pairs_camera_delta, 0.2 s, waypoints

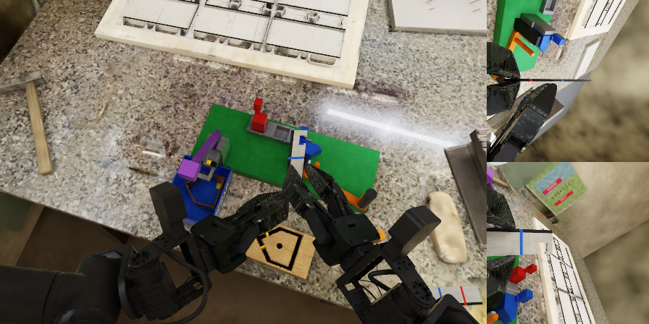R 94 13 633, -43 -73 53, 81 -4 59, 36. L 69 62 639, 77 -45 46, 59 20 -78, 4. Camera 796, 0 -43 -90

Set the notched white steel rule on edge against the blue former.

R: position x=+0 y=+0 z=+0 rotation rx=+0.0 ry=-0.3 rz=-0.4 grip=+17 | L: position x=-1 y=-1 z=+1 rotation rx=+0.0 ry=-0.1 rz=-0.1 grip=-4
